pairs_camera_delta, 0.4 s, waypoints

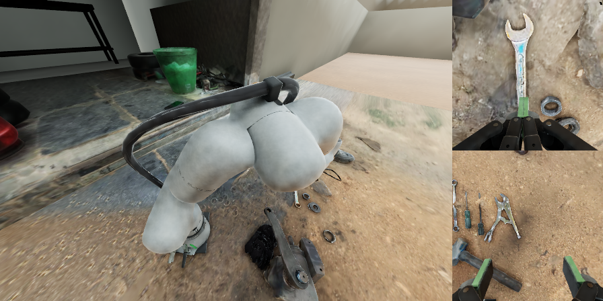R 151 621 -204, 46 64 61, 1 68 -73, 90. L 432 195 742, 2 73 68, 97 17 -20, 0. Camera 714, 0 -73 -69

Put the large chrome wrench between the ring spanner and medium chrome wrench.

R: position x=+0 y=+0 z=+0 rotation rx=+0.0 ry=-0.1 rz=+0.0 grip=+1 | L: position x=-3 y=-1 z=-5 rotation rx=+0.5 ry=-1.0 rz=+0.3 grip=+1
